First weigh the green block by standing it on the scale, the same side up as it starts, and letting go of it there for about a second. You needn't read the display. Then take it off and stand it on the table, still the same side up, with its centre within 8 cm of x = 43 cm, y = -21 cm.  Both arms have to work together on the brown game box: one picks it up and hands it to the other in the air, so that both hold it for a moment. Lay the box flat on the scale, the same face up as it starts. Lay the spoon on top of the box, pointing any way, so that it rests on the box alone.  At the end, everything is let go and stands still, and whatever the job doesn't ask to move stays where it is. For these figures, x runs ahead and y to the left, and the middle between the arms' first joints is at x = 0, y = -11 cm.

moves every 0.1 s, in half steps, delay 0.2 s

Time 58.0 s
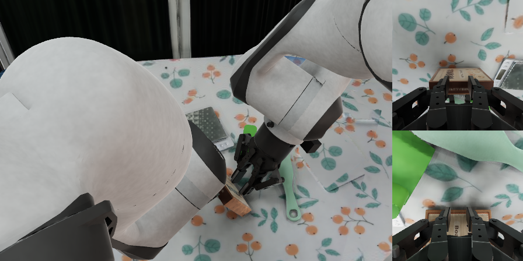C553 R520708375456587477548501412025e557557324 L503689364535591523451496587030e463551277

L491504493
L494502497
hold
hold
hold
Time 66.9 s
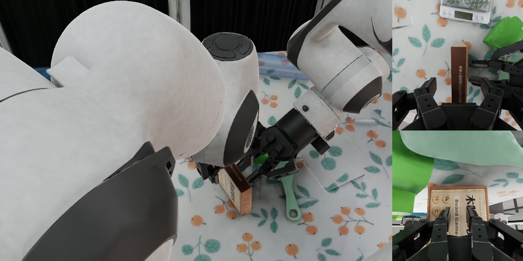C553 R521700376427554457550499413025e566565337 L515689371508600505587491549067e470554286

L500500500500500502460
L500500498500500502460
L500500498500500500460
L500500498500500500464
L500500498500500500473
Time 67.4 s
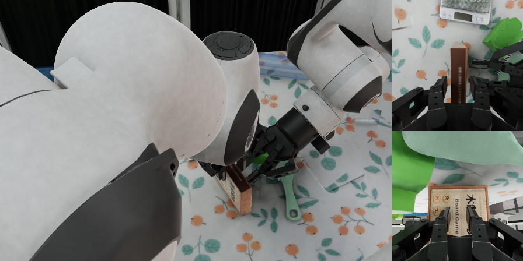C553 R521700376427554458550500413025e566565337 L515689372507600505587491549027e471555286

L500500498500500500481
L500500498500500500483
L500500498500500500483
L500500498500500500483
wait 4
R504492502509500507534 L498480500
R507484507517498512534 L498460500
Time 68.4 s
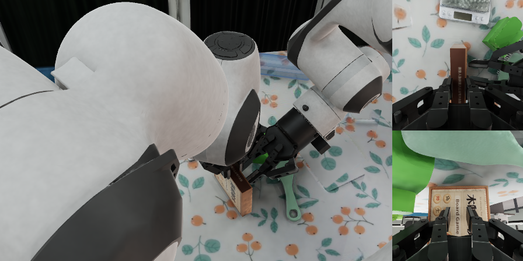C553 R521700376427554458550499413025e566565337 L515689372507600505587491549017e470554286

R516464518540496528530 L493442507
R514466517536498525521 L495432510497500494490
R522452524549498537512 L488412519493500487490e461484464
R526438528560498546500 L490428519499506464490e476490452
R527426535573496557500 L494442524511512445490
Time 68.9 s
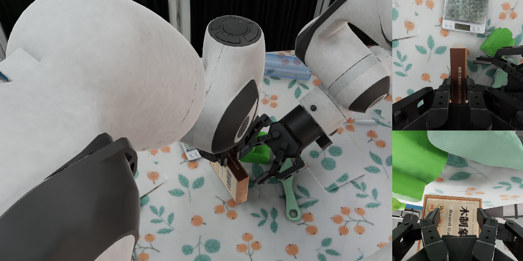C553 R524696378423553464552518416060e568563334 L512680374505600506587492549017e464552284

R533416537581494562500 L494460522522516436490
R524436528560496546500 L487482515522512452490
R524436528562496546500 L478494516527512450490
R521432532568494550500 L478496518525512450490
R514446525555496541500 L482496520524510456490
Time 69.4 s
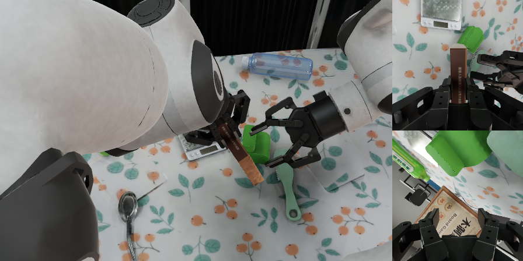C553 R529684384410539481542567438060e574561330 L513670378544589511580456540017e459550279

R523440532560496546500 L478496522525512450490
R527434539566496550500 L482496524524516440490
R532426547575494557500 L483496529524518430490
R534434549571496555500 L479500536527518424490
R534448549564496552500 L474504540527516422490
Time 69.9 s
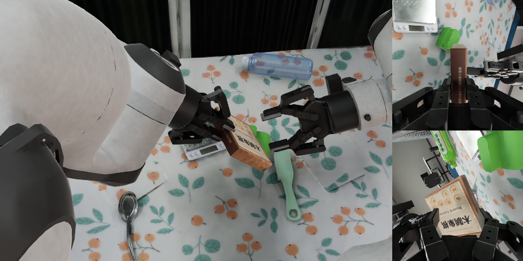C553 R532673387403522487525591468060e578561330 L511667380571568517563427526017e453550283

R526466543549498541500 L472506544525514420490
R519478538537498533500 L473508550525514420490
R511488531524500524500 L479508552523512426490
R506492525514500517500 L483510555522510434490
R504494522509500515500 L488514545517508449490
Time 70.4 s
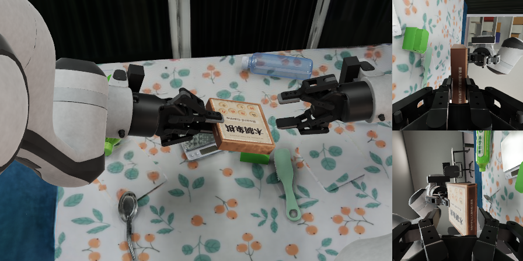C553 R536666391401506489506600496060e583564333 L506665384596525514524403508017e441554301

R504494520507502513500 L493514535511506463490e434566603
R504496518505502512500 L496512526508504477490e460548567
R504496518505502511500 L499508516505504486490
R505498516503502508500 L501506510505504492490
R505500512503500506500 L501504506504504496490
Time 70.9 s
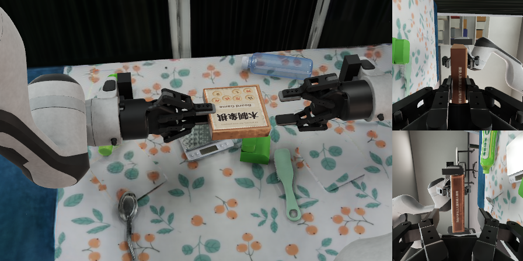C553 R536666392401503489503600499060e584565335 L504666389599503513502400502017e430562318

R503500506 L500506504
L498508504
L498508504
L498506502
R498498496
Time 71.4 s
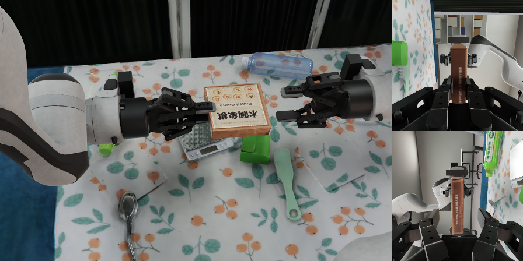C553 R537666394401500489500600500060e585567337 L504666390599501511501400500017e429564320

R498498496
hold
hold
hold
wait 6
R500500496
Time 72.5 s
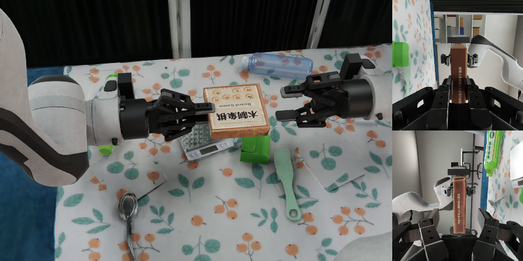C553 R537666394401500489500600500060e585567337 L504667390599500511500400500017e428565321

R500502496
R500502496
hold
hold
hold
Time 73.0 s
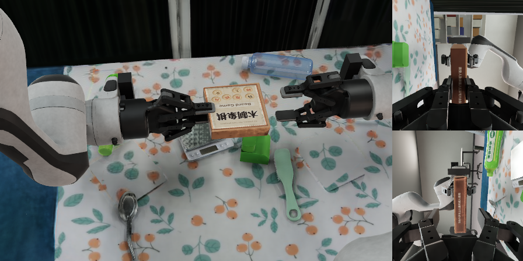C553 R537665393401500489500600500060e585567336 L504667390599501511501400499017e428564321

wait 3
R486502501498496500500
R470502501498494500500
R454502498498492500500
R440502499500494500500
R446502499
R456500502
R471498505
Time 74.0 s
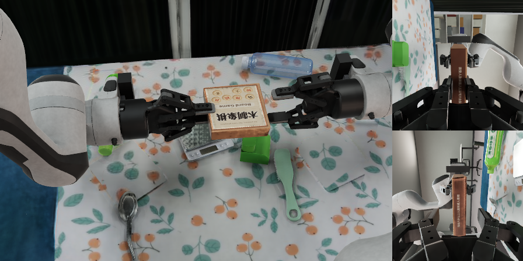C553 R530666392401501484501600500060e583567337 L504667390599501511501400500017e428564321

R485496509
R491496511
R493496511500506502500
R491496511500506502460
R491496509500504502460
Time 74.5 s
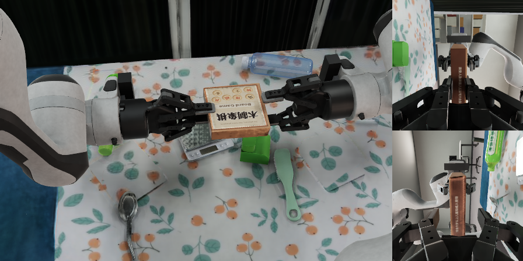C553 R528666392401501484501600500060e582566337 L504667390599501511501400500017e428564321

R493498505500502502460
R496498504500500500460
R498500502500500500464
R500500500500500500474
R500498500500500500483
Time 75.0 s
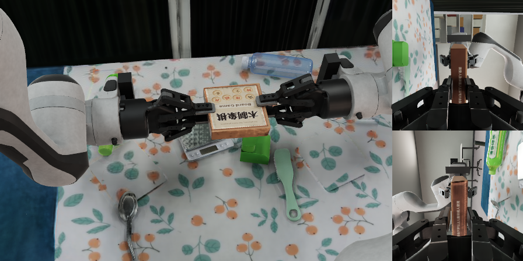C553 R527666393401501486501600500017e582566337 L504666390599501511501400500017e428564321

R500498500500500500483
R500498500500500500483
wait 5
L500502500500498500538
L500502500500498500538
L500502500500498500538
L500502502500498500529
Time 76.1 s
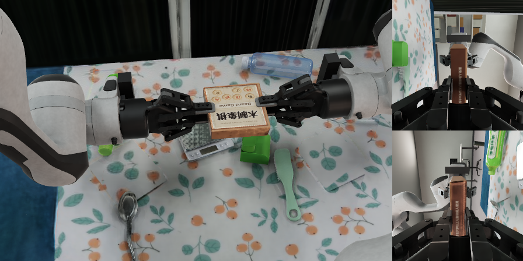C553 R527666393401501486501600500017e582566337 L504666390599501511501400500027e428564321

L474502500500498500520
L448500495500498500511
L399500489
L359498481
R489512513500496496490 L331494477
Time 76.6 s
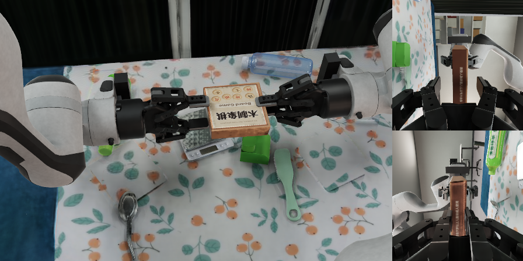C553 R527666393401501486501600500017e581566337 L500667390599501512501400500056e426564319

R480524526503492490490 L324492474
R455552558506482478490 L328492474
R434576586509472467490 L333492477498504498500
R422600603512462459490 L339492481498506498500
R420616607512456453490 L343494484496506498500
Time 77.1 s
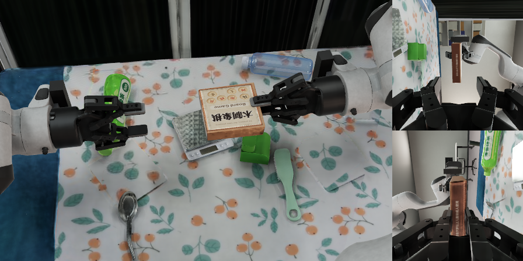C553 R522669397402510483510600502017e578568339 L467667385599502514502400499056e417564315

R435622597510462461490 L362496490496508496500
R450622586507470472490 L380502491496508496500
R474614566503480486490 L412506496497508494500
R493608552501488494490 L438510498497508494500
R507590535500492498490 L464510501497508494500
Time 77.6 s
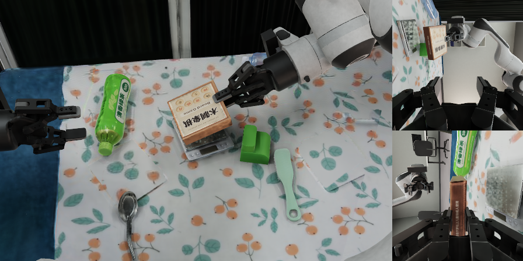C553 R507685412412533466531594512017e571577349 L442665382599503515503400498056e410565312

R512572525500494498490 L482510500497508494500
R513548517502492498490 L490508501496508496500
R513532515504492498490 L492506499496506496500
R511522513504492498490 L492504499496506496500
R511518511504492500490 L492504499496506496500
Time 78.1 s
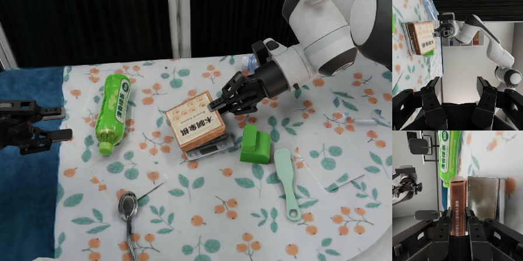C553 R507695415412534466532594510017e570585356 L438666382599502514502400498056e407567313

R511520507504492500540 L492506499496506496500
R512520505502492500540 L494506501
R510518505502494500540 L498506502
R506512505502496502534
R504506502502498502525
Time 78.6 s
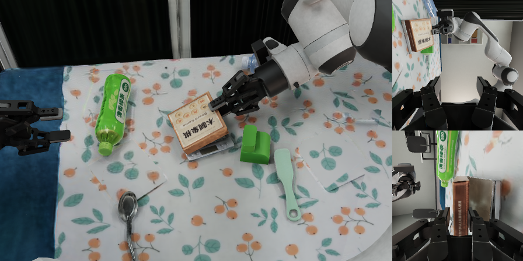C553 R508697416414535464533594512041e570587357 L437666382599500512500400500056e406569314

R502498500500498502516
R502494498500500502506 L500496498
R500494498 L498496498
R500494498 L498496498
R500496498 L500496498
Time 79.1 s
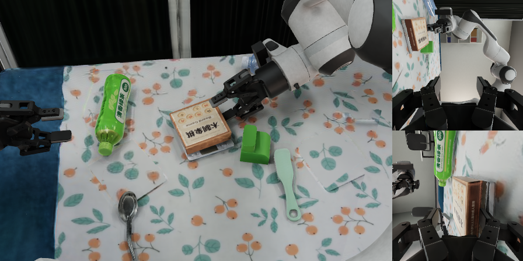C553 R508698417414534463532594513061e571589358 L437667382599500511500400500056e405570315

R500496498 L500496498
L500496498
L500496498
L500496498
L502496498
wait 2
L502500496
L502502496
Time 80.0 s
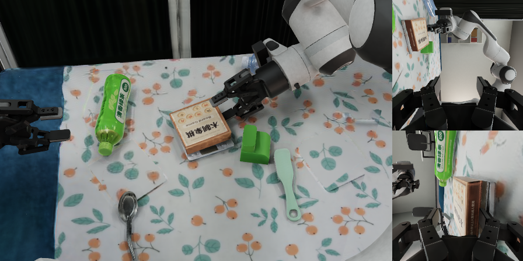C553 R508698417413534463532594513061e571588358 L437666382599500511500400500056e405569315

L502502496
hold
R498500496
R498502496
hold
